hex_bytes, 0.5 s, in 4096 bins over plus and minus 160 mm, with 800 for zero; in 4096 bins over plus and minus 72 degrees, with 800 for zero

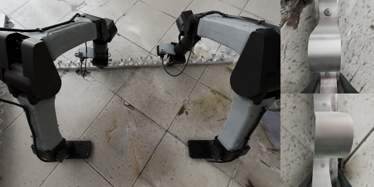R 143 530 338, -31 95 -3, -4 2 100, 23. L -216 533 326, -31 95 -2, -3 1 100, 19. Camera 547, -1 95 30, 100 1 0

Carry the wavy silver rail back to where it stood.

9957BD5477FB7FD828DE79A483D5357ED7FE823EBF
